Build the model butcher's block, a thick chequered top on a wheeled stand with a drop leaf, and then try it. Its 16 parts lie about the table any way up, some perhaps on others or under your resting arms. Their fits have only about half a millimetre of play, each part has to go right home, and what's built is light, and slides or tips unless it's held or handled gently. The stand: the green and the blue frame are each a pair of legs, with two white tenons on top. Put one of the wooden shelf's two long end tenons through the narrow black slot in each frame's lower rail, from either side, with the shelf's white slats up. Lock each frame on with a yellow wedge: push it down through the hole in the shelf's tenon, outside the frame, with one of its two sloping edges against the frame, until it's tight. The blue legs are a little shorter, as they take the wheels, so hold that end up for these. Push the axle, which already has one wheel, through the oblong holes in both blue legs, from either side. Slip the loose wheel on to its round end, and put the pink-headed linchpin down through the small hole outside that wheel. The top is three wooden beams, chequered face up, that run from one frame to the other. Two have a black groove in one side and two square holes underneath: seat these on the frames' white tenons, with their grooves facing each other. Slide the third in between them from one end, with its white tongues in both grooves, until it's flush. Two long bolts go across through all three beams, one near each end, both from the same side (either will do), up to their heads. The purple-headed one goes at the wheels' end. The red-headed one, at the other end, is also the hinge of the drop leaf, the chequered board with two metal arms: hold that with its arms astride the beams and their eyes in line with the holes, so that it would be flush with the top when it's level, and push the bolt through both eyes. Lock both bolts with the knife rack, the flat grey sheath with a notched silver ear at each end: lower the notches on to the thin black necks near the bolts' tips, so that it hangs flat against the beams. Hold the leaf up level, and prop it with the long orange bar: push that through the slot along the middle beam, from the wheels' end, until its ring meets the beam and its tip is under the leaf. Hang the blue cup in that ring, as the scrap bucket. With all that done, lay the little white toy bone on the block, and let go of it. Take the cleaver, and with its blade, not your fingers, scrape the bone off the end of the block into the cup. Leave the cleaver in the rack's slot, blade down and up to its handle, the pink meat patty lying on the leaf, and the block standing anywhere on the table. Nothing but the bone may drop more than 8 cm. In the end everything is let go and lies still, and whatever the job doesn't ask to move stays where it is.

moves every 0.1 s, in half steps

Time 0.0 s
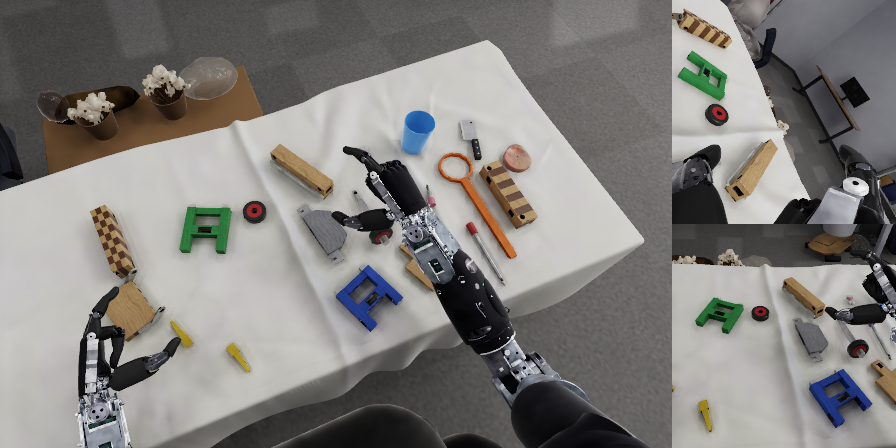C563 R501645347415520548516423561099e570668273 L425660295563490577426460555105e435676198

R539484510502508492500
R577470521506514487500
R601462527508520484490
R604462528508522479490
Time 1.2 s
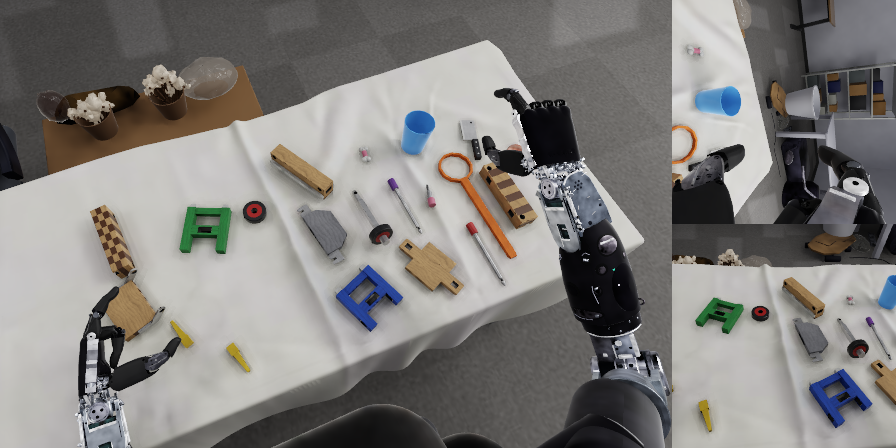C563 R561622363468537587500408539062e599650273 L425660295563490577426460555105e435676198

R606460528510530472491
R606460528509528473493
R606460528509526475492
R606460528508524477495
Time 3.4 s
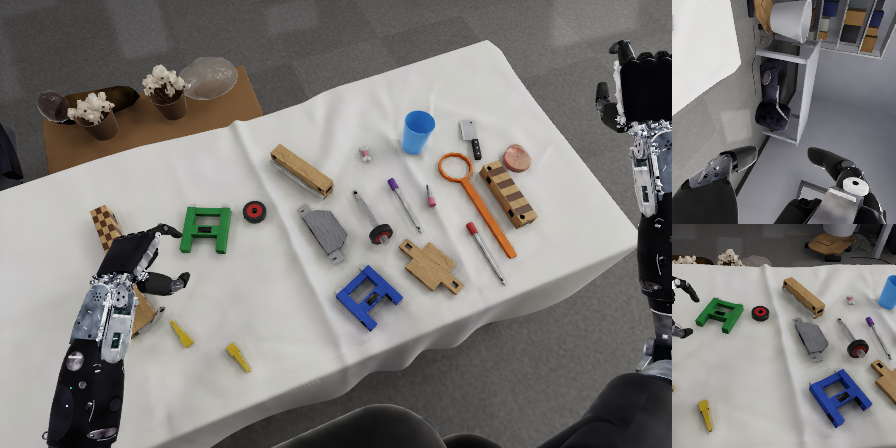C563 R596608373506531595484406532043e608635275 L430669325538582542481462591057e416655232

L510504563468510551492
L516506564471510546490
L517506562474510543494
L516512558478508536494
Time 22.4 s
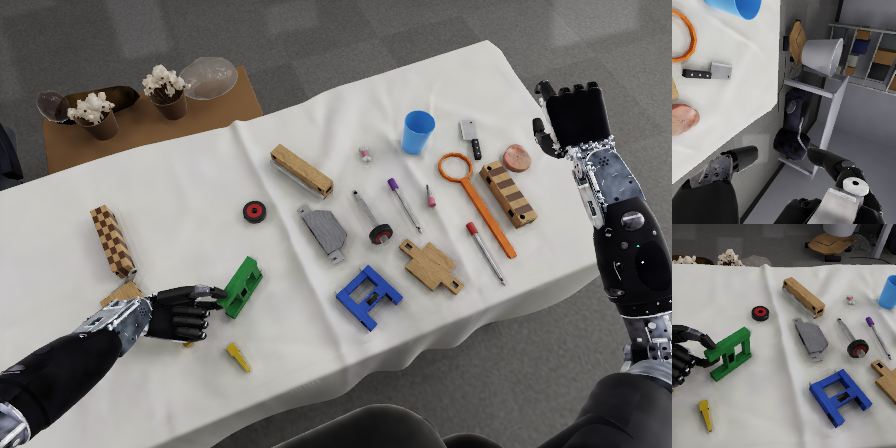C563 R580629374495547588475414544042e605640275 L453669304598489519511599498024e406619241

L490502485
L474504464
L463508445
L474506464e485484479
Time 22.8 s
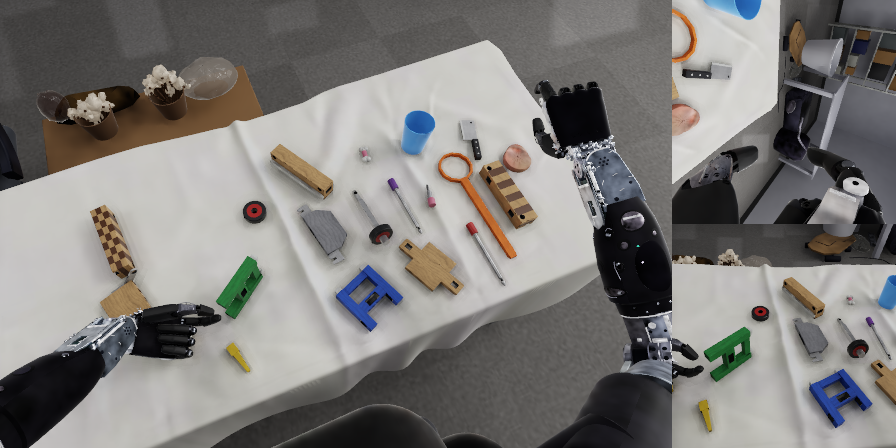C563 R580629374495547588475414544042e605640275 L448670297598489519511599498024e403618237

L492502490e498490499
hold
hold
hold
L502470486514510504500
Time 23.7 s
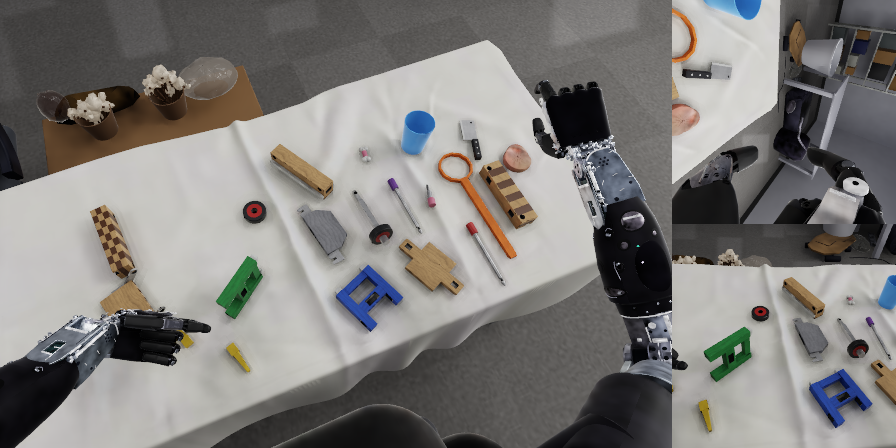C563 R580629374495547588475414544042e605640275 L449655289600494496506597523024e400608231

L545446487546534512500
L565464497549538511500
L573480505551540511500
L577492512554542514500
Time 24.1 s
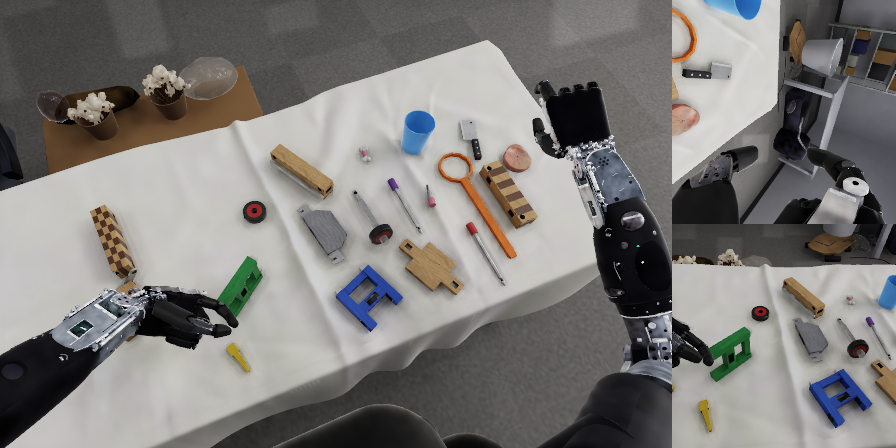C563 R580629374495547588475414544042e605640275 L462649288594511468509583556024e403604236

L576498516556544515500e532506550
L576504518554544514500e536510553
L573508519555542512500
L572514523557542513500
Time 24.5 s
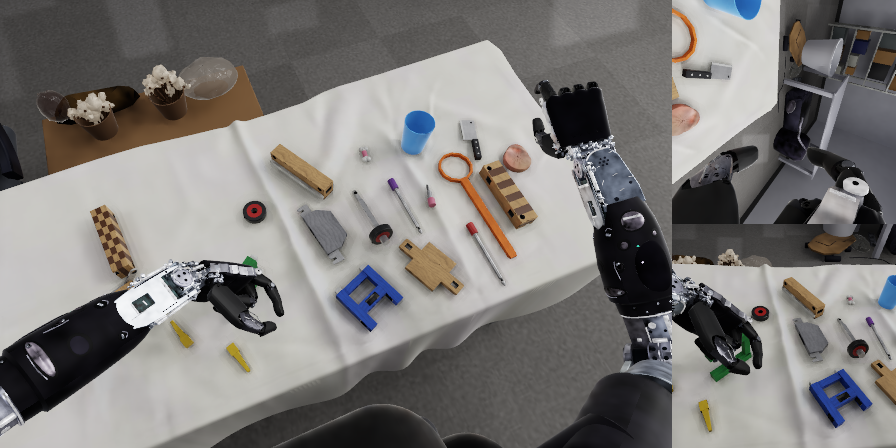C563 R580629374495547588475414544042e605640275 L476651291580535451522559578024e410605246

L572520525555542512500
L567528528552542514500
L561534529552540516500
L554542531548538513500
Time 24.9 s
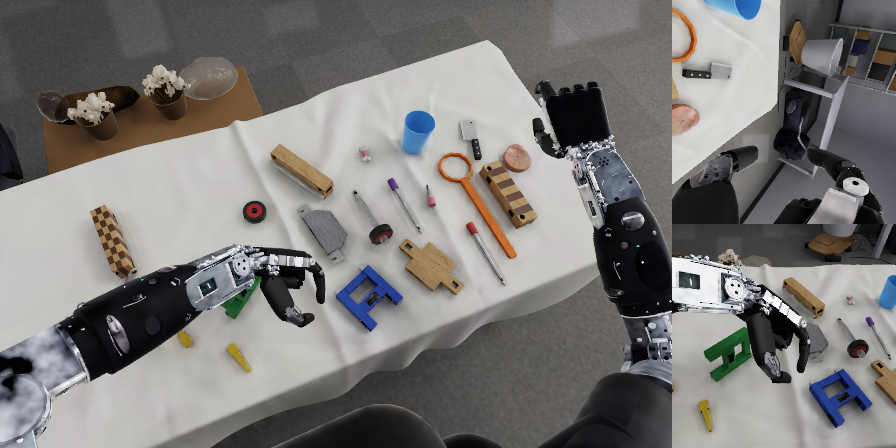C563 R580629374495547588475414544042e605640275 L491658298556566450547524585024e424605258

L549548534546536512500
L543554534543532511500
L541556534537530510500e555534527
L535558530530524510500e548540521
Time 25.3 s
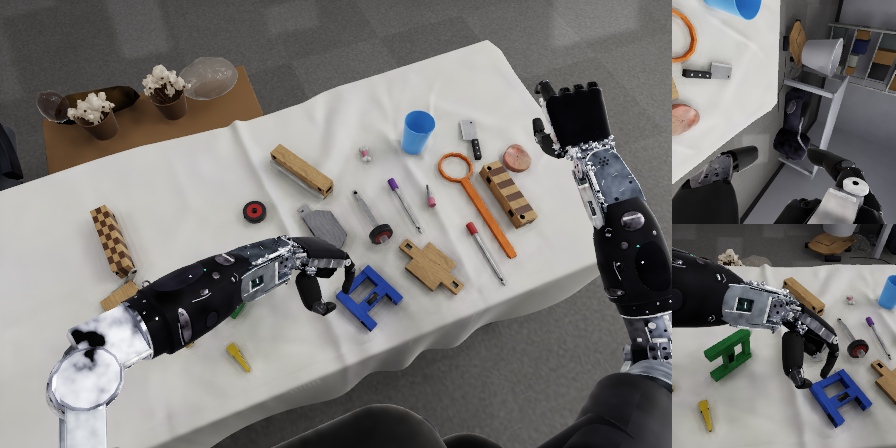C563 R580629374495547588475414544042e605640275 L500669305539584462565504576024e436610264

L533558523525520507500
L519548513514510504500
L507542506
L499524504
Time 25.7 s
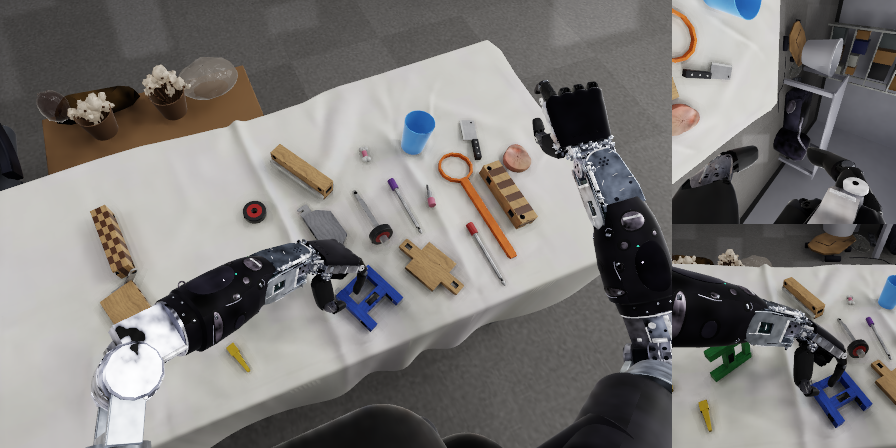C563 R580629374495547588475414544042e605640275 L504678308535588467570499571024e442616267

L498508499
hold
hold
L498506501
L498512501
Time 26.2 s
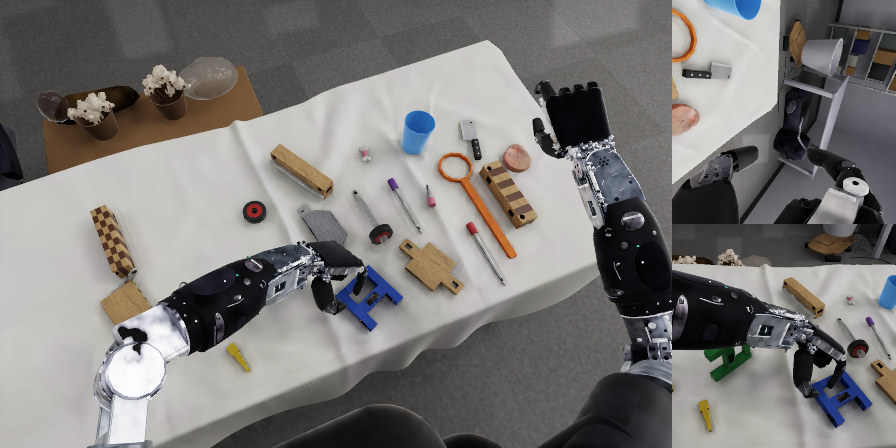C563 R580629374495547588475414544042e605640275 L504679308535588467570499571024e443617267

L498514501
L500514500
L500512500
L500512500
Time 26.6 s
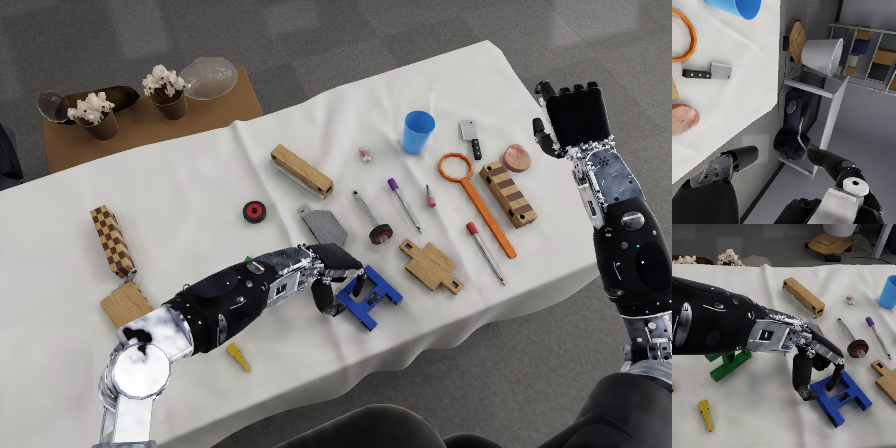C563 R580629374495547588475414544042e605640275 L504681308535588467570499571024e443618267

L499510502
L499510502
L498510501
L498510499
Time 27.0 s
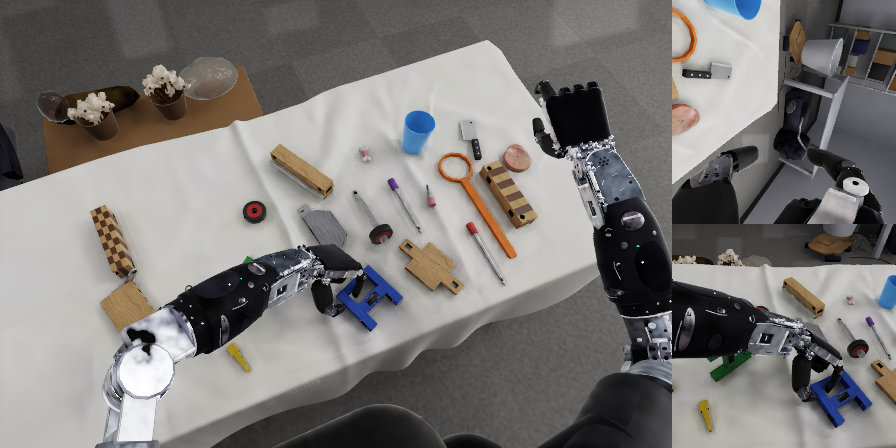C563 R580629374495547588475414544042e605640275 L504683308535588467570499571024e444619267

L500510500501502498500
L500510500
L500510500
L500508500
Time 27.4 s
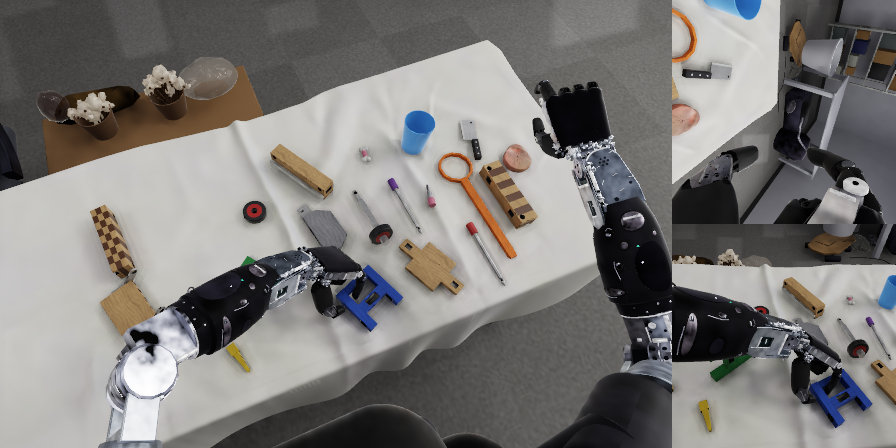C563 R580629374495547588475414544042e605640275 L504685308535587467571498571024e444621267

L500506500501500502496
L500504500
L500506500500500500493
L500508500500500500493
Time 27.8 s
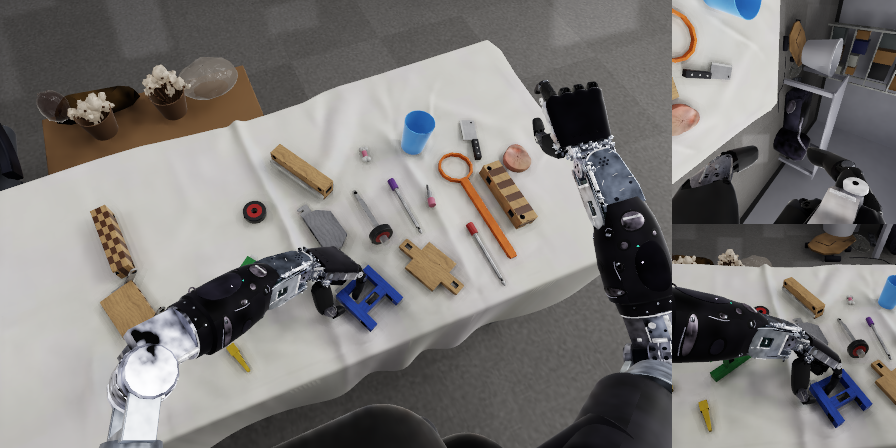C563 R580629374495547588475414544042e605640275 L504685308535587467571498571022e444621267

L501508498500498500481
L498506499502498501483
L499504498499500502490
L499504498499500502490
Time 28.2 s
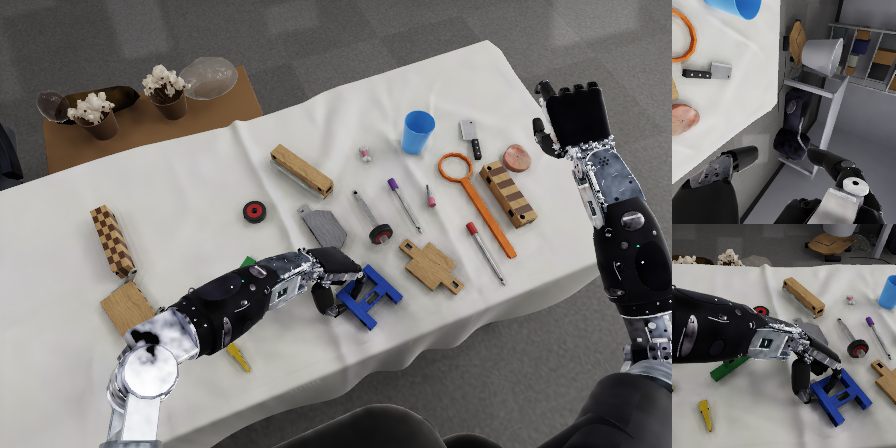C563 R580629374495547588475414544042e605640275 L504685308536588468570497571015e444621267

L499504498499500502490
L499504498
L499504498
L499504498
L499504498
L499504498
L499504498
L499504498
L499504498
L499504498
L499504498
L499504498
L499504498
L499504498
L499488498
L499474496
L502452494
L503440490
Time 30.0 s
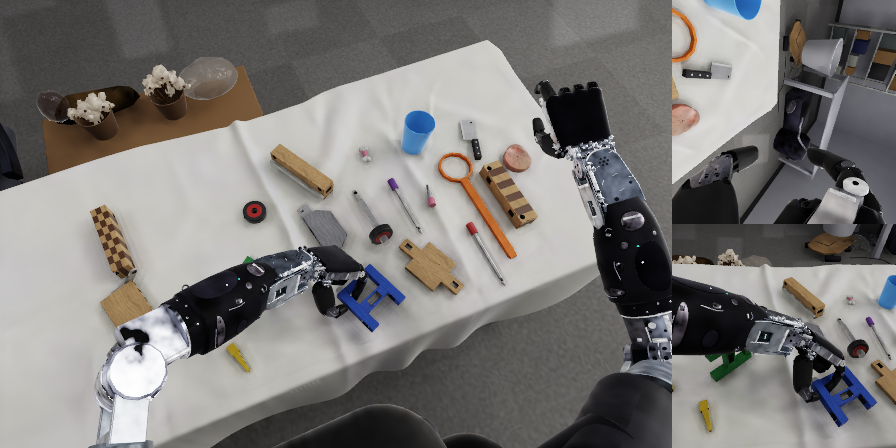C563 R580629374495547588475414544042e605640275 L504681306535588467571499571015e442617267

L502462494
L500488500
hold
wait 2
L481460507511502507490
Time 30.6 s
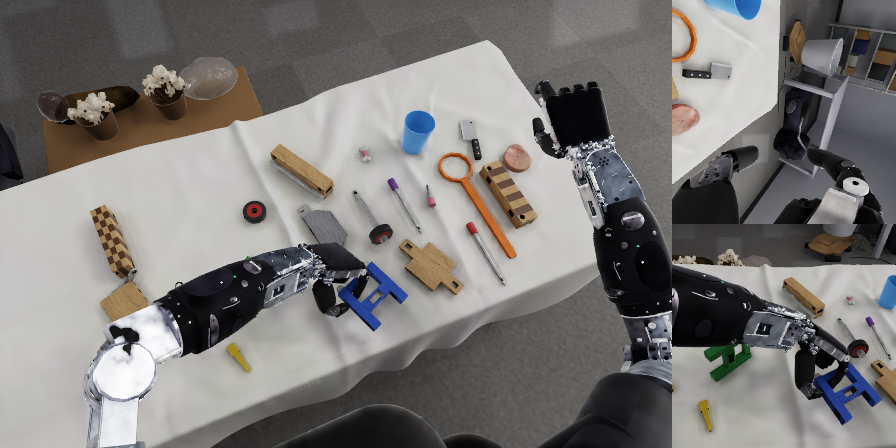C563 R580629374495547588475414544041e605640275 L505676306535588467571498571015e441614266

L463422515521504514490
L444404524532506521490
L436406524535508524490
L418424530541510525490
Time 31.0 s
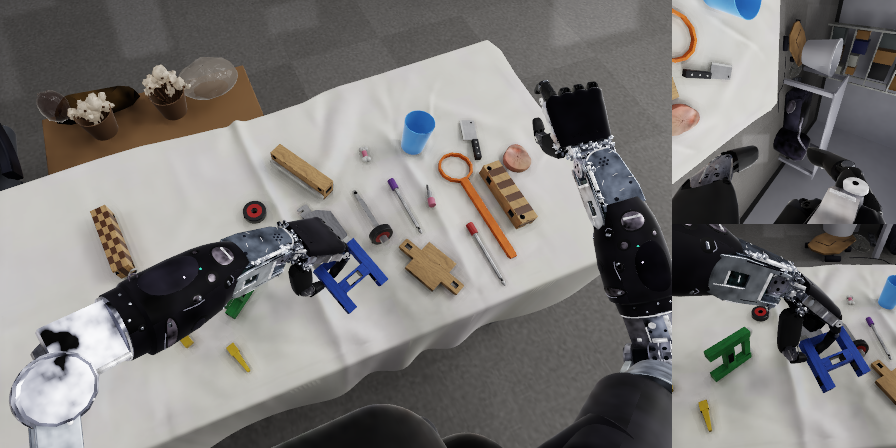C563 R580629374495547588475414544041e605640275 L492657310519598488575493566015e434597261

L404442535542510528490e456450462
L397458537544510528491e456466463
L397466537546510529491
L393476536546510531491
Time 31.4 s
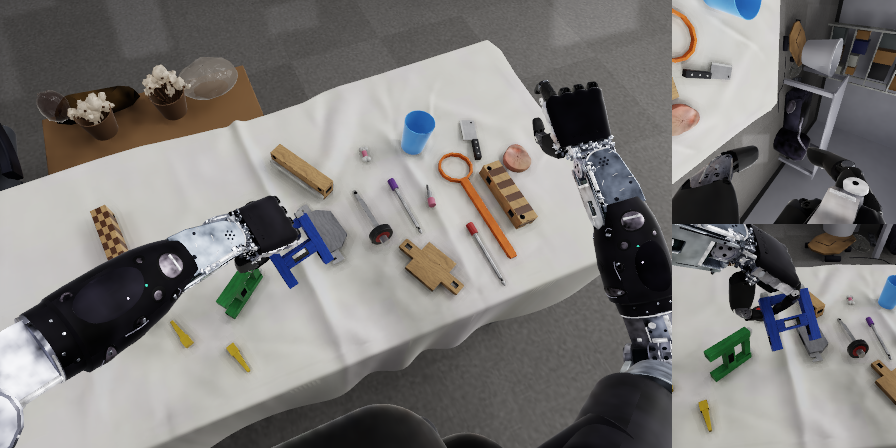C563 R580629374495547588475414544041e605640275 L470649318497598522582490556015e426588253

L391480537548510531491
L391490537546510531491
L391496537544510530491
L391516535542508528491e465522483
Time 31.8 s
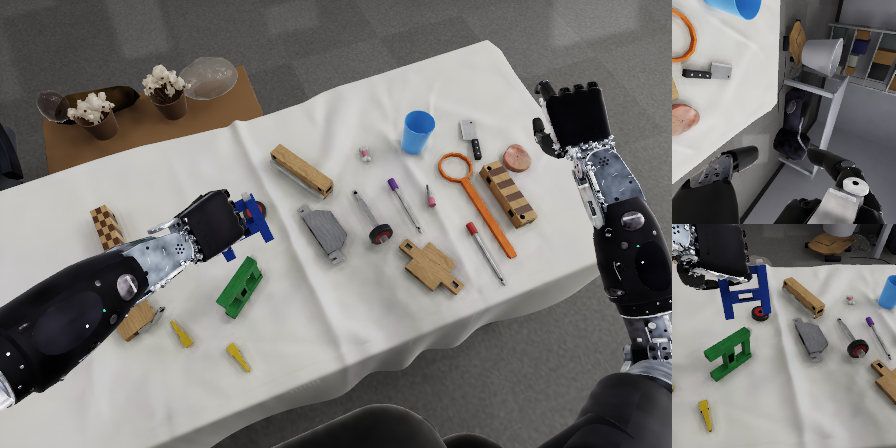C563 R580629374495547588475414544041e605640275 L448647327479581555589492545015e420587248

L394532534540508527491e467536491
L412566526535506524491
L432586521534506521491
L456586511526508519491
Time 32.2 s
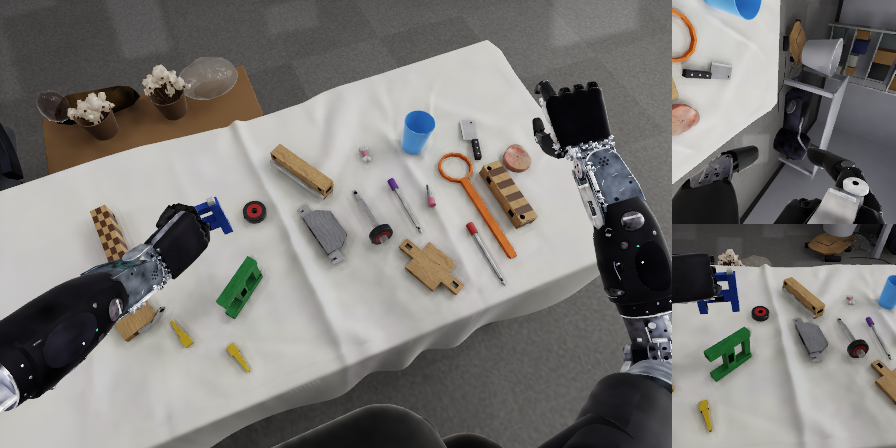C563 R580629374495547588475414544041e605640275 L431659333471557577592496538015e416596249

L470572504521506516491
L487554503510502509491
L496546499e495540505
L500522500e492526498
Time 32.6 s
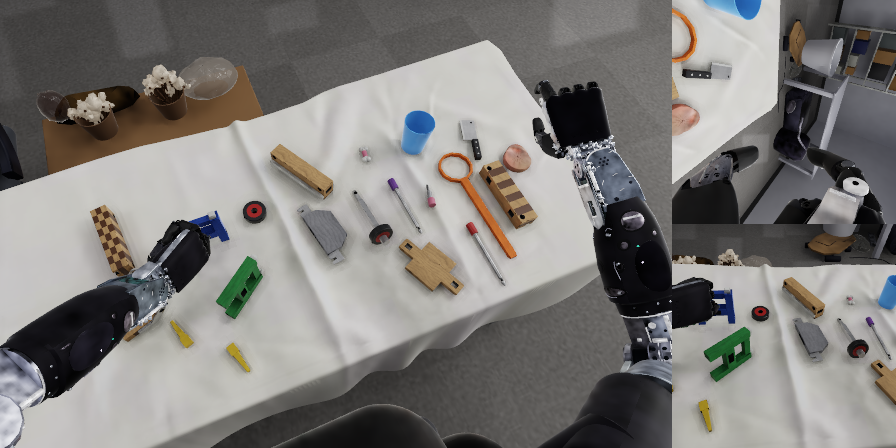C563 R580629374495547588475414544041e605640275 L429668333469550581593499536015e416604251

L497510497
hold
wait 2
L499504502
L499508502
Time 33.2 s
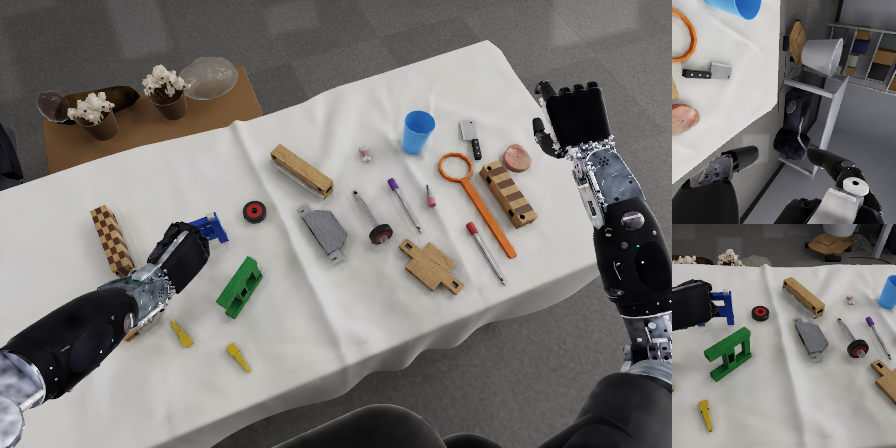C563 R580629374495547588475414544041e605640275 L428670333469550581593499537015e415605251

L502510501
L504508499
L504508501
L502508501
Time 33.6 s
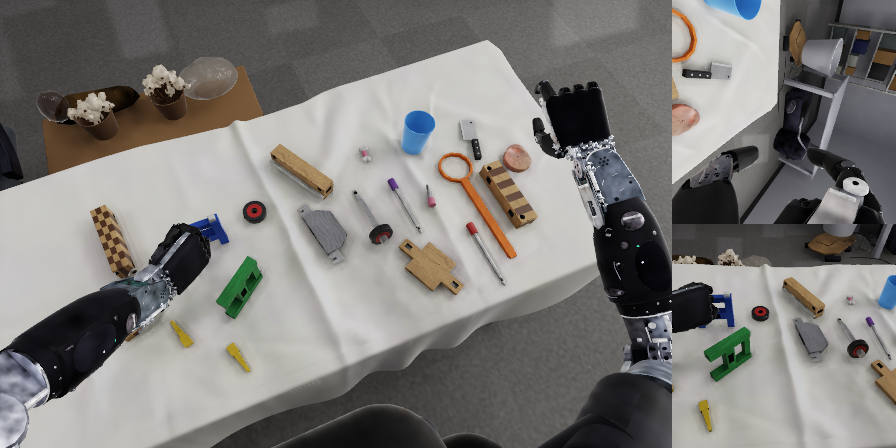C563 R580629374495547588475414544041e605640275 L428671333469550580593499537015e415606252

L502510501
L504508501
L504506499
hold
